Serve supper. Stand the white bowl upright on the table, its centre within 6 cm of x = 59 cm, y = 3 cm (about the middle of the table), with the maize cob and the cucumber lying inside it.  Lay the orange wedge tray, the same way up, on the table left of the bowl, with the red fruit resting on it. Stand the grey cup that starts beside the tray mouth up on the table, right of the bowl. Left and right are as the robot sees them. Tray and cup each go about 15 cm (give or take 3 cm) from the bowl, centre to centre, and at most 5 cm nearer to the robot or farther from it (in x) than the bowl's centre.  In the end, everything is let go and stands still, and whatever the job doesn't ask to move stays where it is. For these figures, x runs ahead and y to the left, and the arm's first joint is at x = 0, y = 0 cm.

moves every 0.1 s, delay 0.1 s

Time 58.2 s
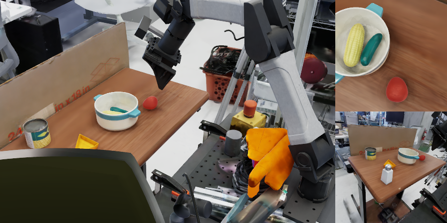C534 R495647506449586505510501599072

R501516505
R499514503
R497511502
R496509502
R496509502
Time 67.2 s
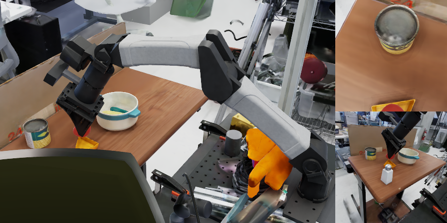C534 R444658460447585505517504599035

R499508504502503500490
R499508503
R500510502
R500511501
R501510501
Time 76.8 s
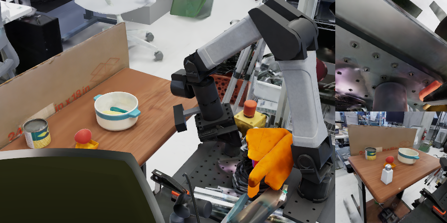C534 R547670468531595501496501600065

R496508499
R496507498
R496507498
R496507498
R497506498
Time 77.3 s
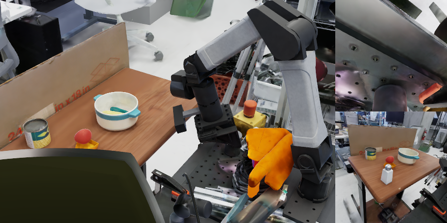C534 R547671468531595501496500600065

R498504499
hold
hold
hold
hold
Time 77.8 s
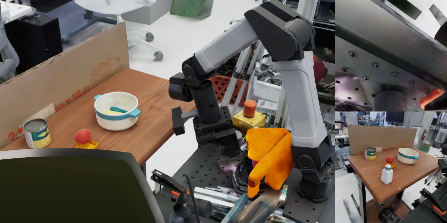C534 R546672468530595501496500600065

R500500499499500499461
R500500499499500499461
R500499499500500499474
R500499500500500500486
R500499501500500500486
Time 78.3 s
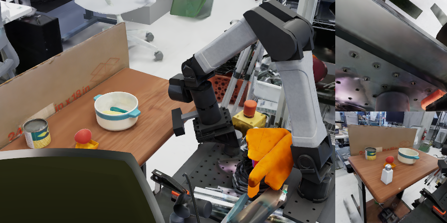C534 R546673468531595501496500600041

R500499501500500500486
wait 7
R499487501500500503490
R499474501500499506490
R494466503500498514490
R488460506500497521490
R479467513499497526490
R471477518498495528490
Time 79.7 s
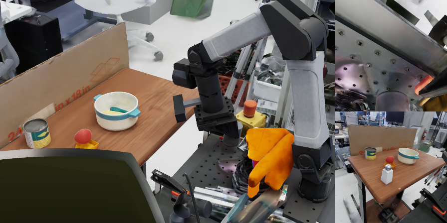C534 R544662470517599502496499600041

R465488520497494529490
R460493522497493530490
R456492525499493532490
R453491528500494533490
R452492529500494533490
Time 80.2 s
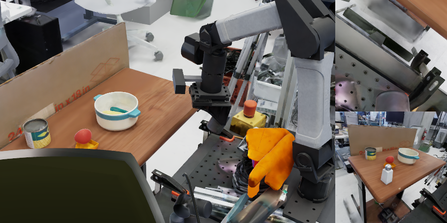C534 R535660477489599497493502600041

R452493529499493532490
R452495530498493532490
R452496529498493532490
R453496528498493532490
R453494528498493532490
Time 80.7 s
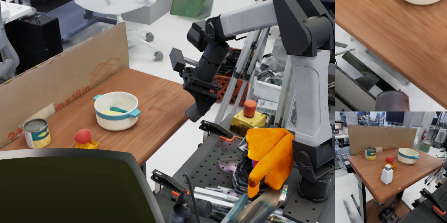C534 R519659489453588492488503599041

R452492529498493533490
R453491530498493533490
R455491529499494533490
R457491528499494533490
R461494524498494533490
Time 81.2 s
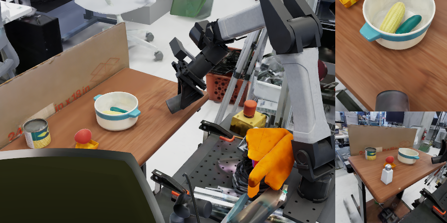C534 R507660498429569486484504599041

R465495522498494532490
R474494515499495525490
R482496510500496521490
R488497505501496517490
R492502503500497515490
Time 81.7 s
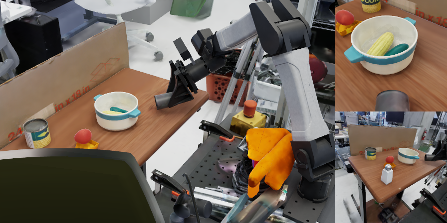C534 R497662505413544480478501598041

R497509500498498512490
R498511499498498509490
R499510498498498507490
R498507499499499507490
R499507498499499506490
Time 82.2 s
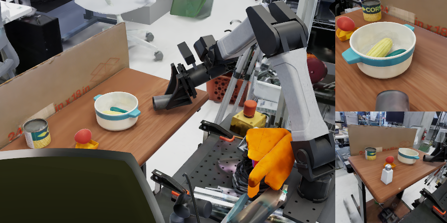C534 R496665505410537479477500597041

R500507498499499505490
R500506499499499504490
R501503498499499503490
R501502498499499503490
R502502497
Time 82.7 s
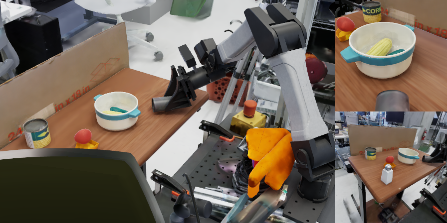C534 R496666505409534478477500597041

R502502498
R502503498
R501502498
hold
hold
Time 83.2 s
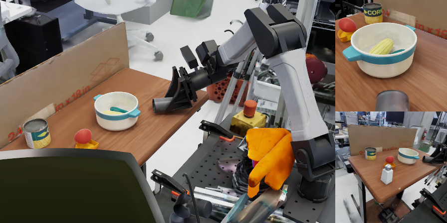C534 R496667505408532478476500597041

hold
hold
R500500500500500500520
R500500500500500500520
R500500500500500500518
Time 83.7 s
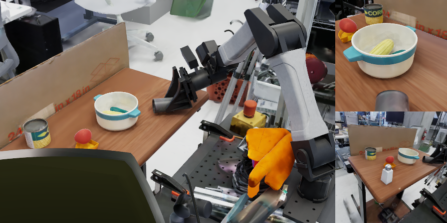C534 R496667505408532477476500597052

hold
hold
hold
R500498500501501495500
R499497500502501491500
R499495500504501484500
